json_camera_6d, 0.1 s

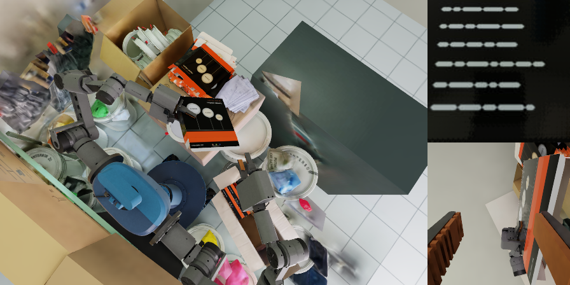R 99 56 751, -23 -87 44, -34 49 80, 43. L -85 -87 855, 88 46 11, -38 55 75, 41. Camera 1113, 1 -22 -98
{"right": {"position": [0.099, 0.056, 0.751], "rotation": [0.911, -0.036, 0.410, -0.341, 0.492, 0.801], "gripper": 0.043}, "left": {"position": [-0.085, -0.087, 0.855], "rotation": [-0.284, 0.701, -0.654, -0.377, 0.545, 0.749], "gripper": 0.041}}

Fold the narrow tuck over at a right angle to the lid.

{"right": {"position": [0.103, 0.060, 0.751], "rotation": [0.909, -0.037, 0.415, -0.346, 0.489, 0.801], "gripper": 0.043}, "left": {"position": [-0.087, -0.086, 0.855], "rotation": [-0.328, 0.739, -0.588, -0.342, 0.488, 0.803], "gripper": 0.028}}
